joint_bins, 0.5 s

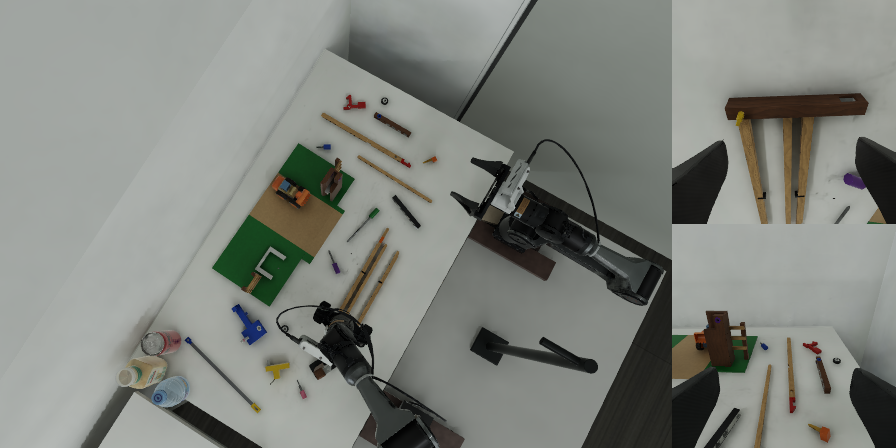R joints -1 0 0 -1 10 1, 185 -300 186, 99 -3 -12, -3 -100 -2, 88. L joints -25 96 -55 -17 47 -104, 268 126 56, 3 -23 -97, 100 0 3, 88. Camera 291 131 1440, 8 -14 -99, -86 -50 0

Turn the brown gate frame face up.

128 128 128 128 128 128 255 125 134 132 127 118 130 255
